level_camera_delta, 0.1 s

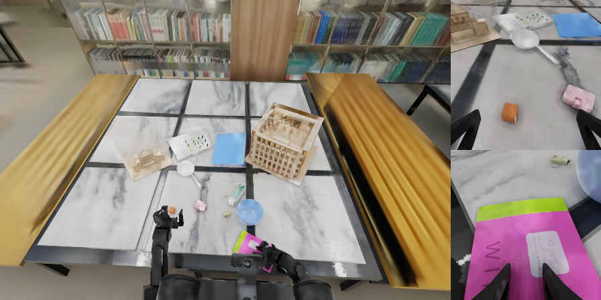R 155 1161 390, -68 53 50, 60 2 80, 30. L -280 1049 552, 5 36 93, 100 -2 -5, 99. Camera 1182, 0 73 69, 100 0 0

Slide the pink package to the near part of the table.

R500502506503504497499 L500500500
